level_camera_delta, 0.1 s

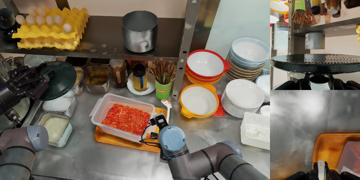R 97 825 352, 3 92 40, -98 -5 19, 14. L -291 421 408, 64 6 76, -77 0 64, 38. Camera 957, -4 80 60, 100 5 0

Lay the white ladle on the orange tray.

R488572490499500501486 L500500500500500500462
